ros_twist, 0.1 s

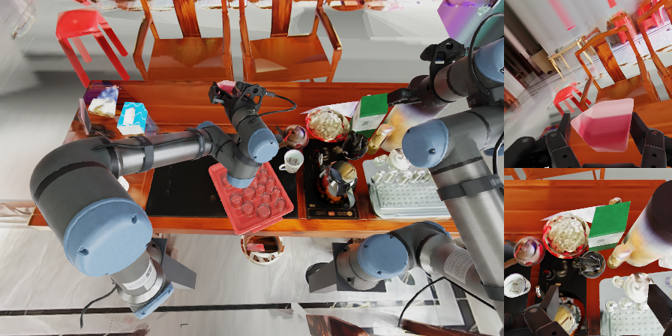R 374 -439 1175, 49 0 -87, 2 -100 0, 87. L 474 83 1129, 88 42 -21, 26 -81 -52, 63. Camera -148 -35 1745, 48 3 -88, 3 -100 -2

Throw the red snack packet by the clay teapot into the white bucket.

right_twist: {linear: {x: 0.000, y: 0.000, z: 0.000}, angular: {x: 0.00, y: 0.00, z: 0.00}}
right_gripper: {position: 0.087}
left_twist: {linear: {x: -0.065, y: -0.169, z: -0.088}, angular: {x: 0.00, y: 0.00, z: -0.35}}
left_gripper: {position: 0.062}
